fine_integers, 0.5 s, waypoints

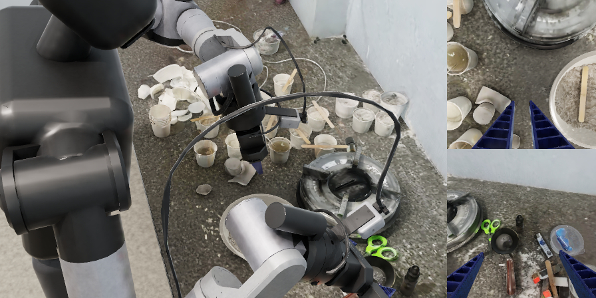R 437 -294 180, 79 13 -60, 18 -98 1, 103. L 365 62 94, 29 -6 -95, -20 -98 0, 23. Camera 43 -738 979, 20 69 -70, 96 -28 0
43720,-29428,18024,-27359,-2545,-13769,10340,36514,6156,9353,30616,-3130,4675,2297

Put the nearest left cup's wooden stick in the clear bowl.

43713,-29419,18035,-27346,-2561,-13773,10340,36273,25890,9296,31175,-292,3567,2402
